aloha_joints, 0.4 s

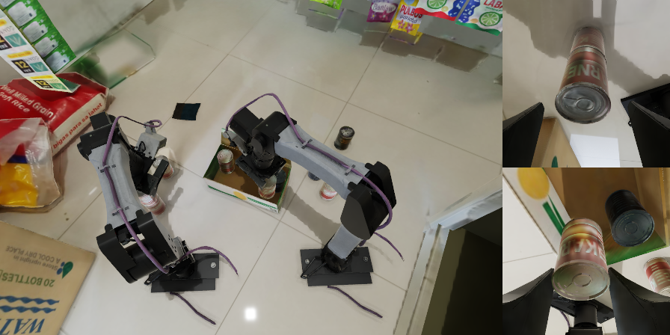R joints 44 93 85 -72 0 0, 210 -26 156, 13 12 -98, 69 -72 0, 53. L joints 26 76 73 -78 8 52, 196 331 171, 20 -5 -98, -45 -89 -5, 83. Camera -158 19 900, 48 0 -88, -3 -100 -2
[0.450, 1.321, 1.268, -1.357, 0.131, 0.913, 0.95, 0.768, 1.626, 1.482, -1.252, 0.000, 0.005, 0.61]

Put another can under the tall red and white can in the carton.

[0.447, 1.383, 1.271, -1.356, 0.130, 0.911, 0.95, 0.748, 1.623, 1.293, -1.091, -0.009, -0.025, 0.45]
